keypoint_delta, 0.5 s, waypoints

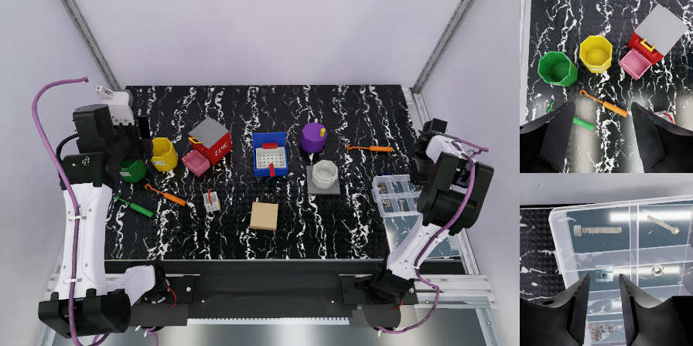R 489 921 495, 41 91 0, 0 0 -100, 27. L -313 663 477, 0 58 81, 100 0 0, 61. Camera 952, -1 86 51, 100 1 0

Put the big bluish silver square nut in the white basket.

R500504501499501493499500502 L500500500504500500495500500
